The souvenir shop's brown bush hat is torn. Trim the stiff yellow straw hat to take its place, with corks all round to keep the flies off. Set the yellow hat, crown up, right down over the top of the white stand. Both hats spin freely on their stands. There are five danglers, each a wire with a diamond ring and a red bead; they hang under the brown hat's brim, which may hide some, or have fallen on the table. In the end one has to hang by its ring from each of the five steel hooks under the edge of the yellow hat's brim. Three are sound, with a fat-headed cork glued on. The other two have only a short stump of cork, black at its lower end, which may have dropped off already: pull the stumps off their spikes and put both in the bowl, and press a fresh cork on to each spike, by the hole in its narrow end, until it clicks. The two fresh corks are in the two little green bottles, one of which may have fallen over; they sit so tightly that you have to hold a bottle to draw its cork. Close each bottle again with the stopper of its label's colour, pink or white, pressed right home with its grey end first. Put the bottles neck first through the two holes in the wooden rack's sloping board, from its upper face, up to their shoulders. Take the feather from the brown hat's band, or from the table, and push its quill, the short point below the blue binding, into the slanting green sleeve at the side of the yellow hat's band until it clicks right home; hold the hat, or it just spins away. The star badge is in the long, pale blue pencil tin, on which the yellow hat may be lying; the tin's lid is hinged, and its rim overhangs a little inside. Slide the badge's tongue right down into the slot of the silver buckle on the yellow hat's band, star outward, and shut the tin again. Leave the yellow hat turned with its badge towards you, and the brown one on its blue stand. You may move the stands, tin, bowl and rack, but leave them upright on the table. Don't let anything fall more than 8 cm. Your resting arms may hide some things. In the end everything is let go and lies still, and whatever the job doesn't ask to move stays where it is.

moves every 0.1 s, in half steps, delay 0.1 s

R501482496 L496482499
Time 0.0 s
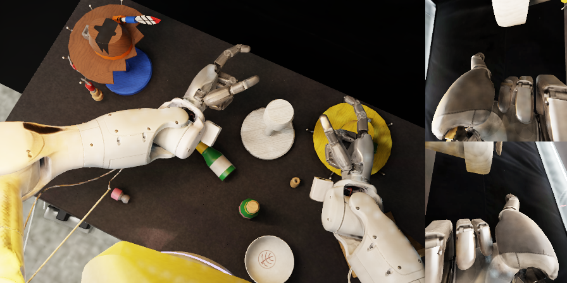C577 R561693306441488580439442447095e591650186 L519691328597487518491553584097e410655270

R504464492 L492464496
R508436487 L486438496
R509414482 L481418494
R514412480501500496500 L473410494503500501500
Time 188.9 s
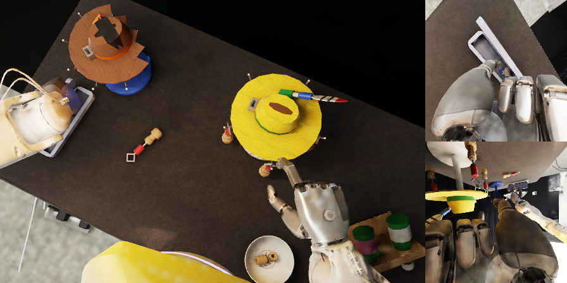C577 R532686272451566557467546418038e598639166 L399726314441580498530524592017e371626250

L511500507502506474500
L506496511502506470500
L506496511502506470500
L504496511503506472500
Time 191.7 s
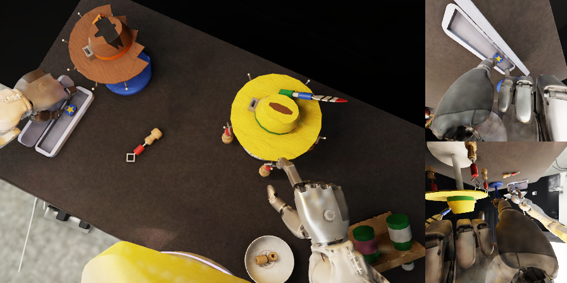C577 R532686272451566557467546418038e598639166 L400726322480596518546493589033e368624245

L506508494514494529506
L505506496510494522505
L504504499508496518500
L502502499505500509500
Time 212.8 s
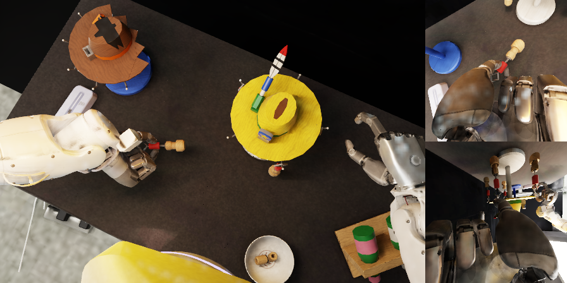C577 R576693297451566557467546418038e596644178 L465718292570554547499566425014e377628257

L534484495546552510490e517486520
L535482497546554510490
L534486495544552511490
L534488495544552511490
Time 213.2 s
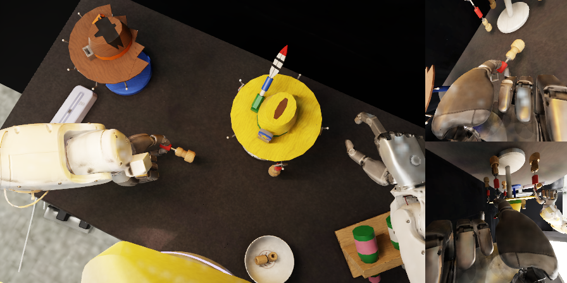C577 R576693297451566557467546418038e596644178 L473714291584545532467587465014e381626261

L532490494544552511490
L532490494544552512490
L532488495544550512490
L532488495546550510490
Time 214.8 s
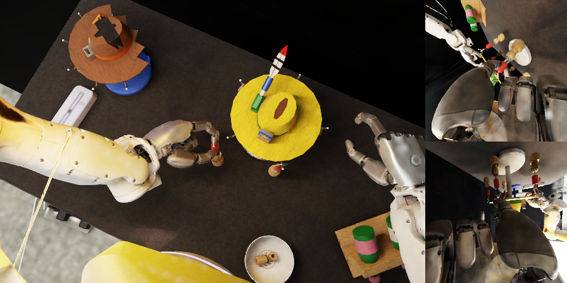C577 R576693297451566557467546418038e596644178 L499707289582554482501529596014e407617278

hold
hold
hold
L509504508501498504490
L518508511500494506490
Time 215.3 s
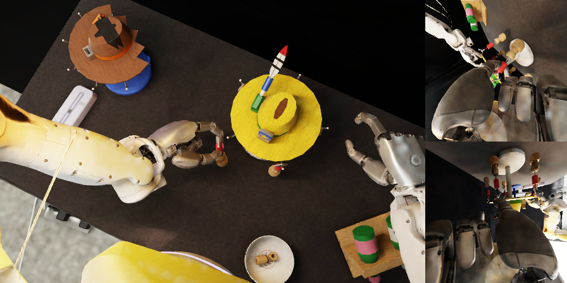C577 R576693297451566557467546418038e596644178 L501708289582555483500529596014e409618278

L520506510
L520506508
L520512508
L517516507
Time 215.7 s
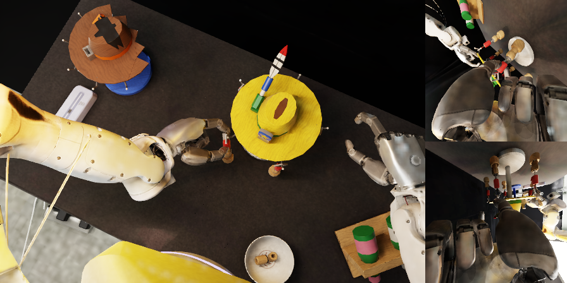C577 R576693297451566557467546418038e596644178 L505709291581556485498529596014e413619279

L514516504e504524501
L512516504e500524500
L506510504
hold
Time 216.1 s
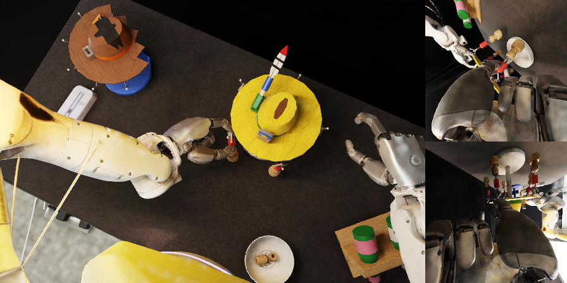C577 R576693297451566557467546418038e596644178 L508712293581556485498529596014e414623280

hold
hold
L500500500500502500529
L500500500500502500529
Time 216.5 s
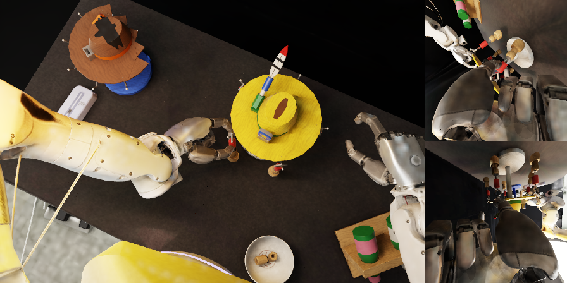C577 R576693297451566557467546418038e596644178 L508712293581556484498529596015e415624280

L500500500500500500520
hold
hold
hold
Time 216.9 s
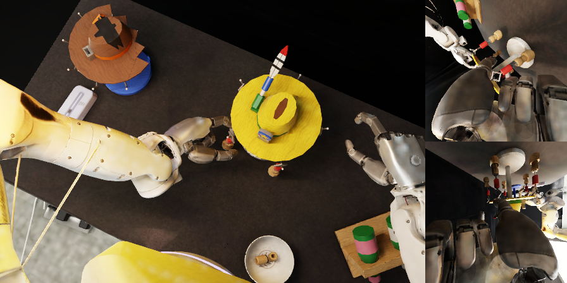C577 R576693297451566557467546418038e596644178 L508712293581556484498529596038e415624280

hold
hold
hold
hold
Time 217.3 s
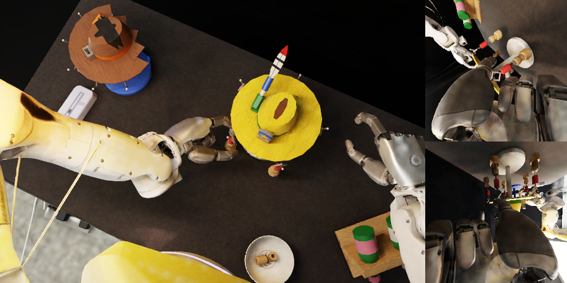C577 R576693297451566557467546418038e596644178 L508712293581556484498529596038e415624280

hold
hold
L480496498
L460492499
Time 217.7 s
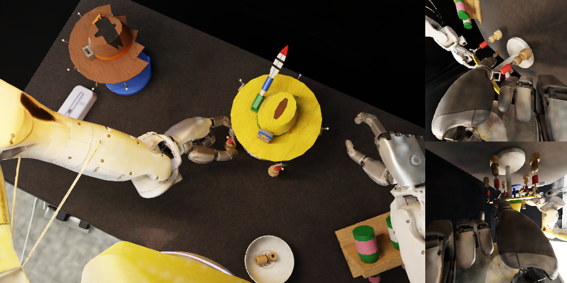C577 R576693297451566557467546418038e596644178 L507712292581556484498529596038e413623279

L434492504
L411492507
L405494513
L405496518e418494456
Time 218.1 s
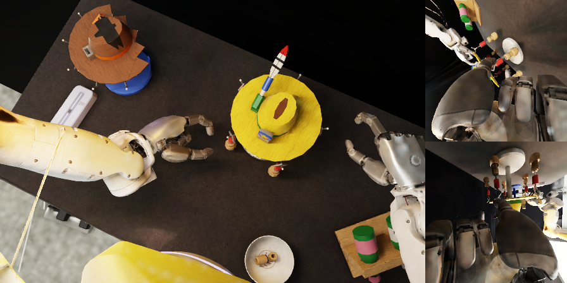C577 R576693297451566557467546418038e596644178 L491711293581556484498529596038e402620275

L430498513e437500462
L453500510
L479500505
L495500504
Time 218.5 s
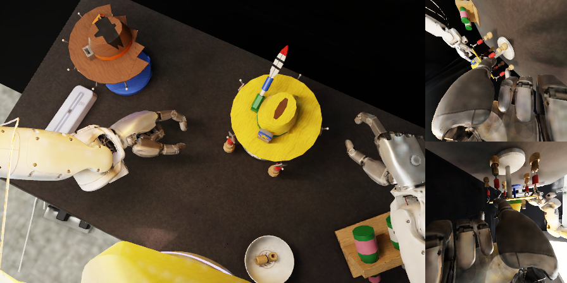C577 R576693297451566557467546418038e596644178 L478711295581556484498530596038e390619269

hold
hold
hold
hold
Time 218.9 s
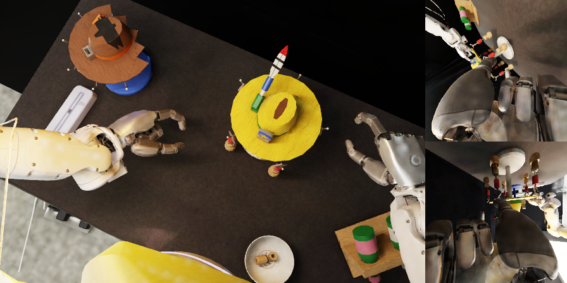C577 R576693297451566557467546418038e596644178 L478711296581556484498529596038e390619268

hold
hold
hold
hold
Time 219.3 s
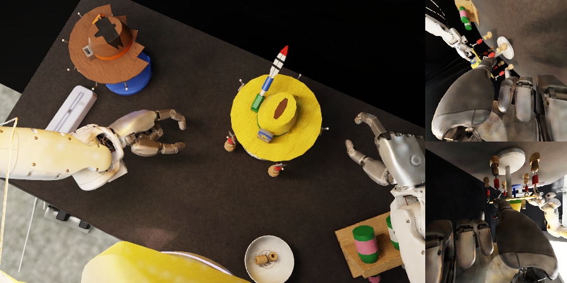C577 R576693297451566557467546418038e596644178 L478711296581556484498529596038e390619269

hold
hold
hold
hold
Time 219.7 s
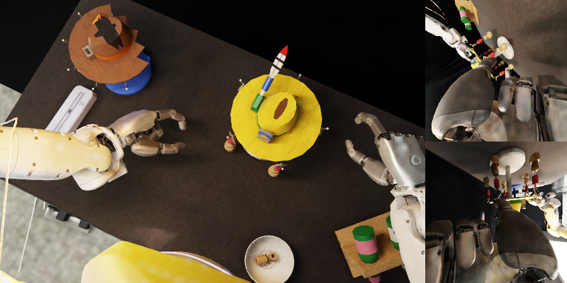C577 R576693297451566557467546418038e596644178 L478711296581556484498529596038e390619269

done
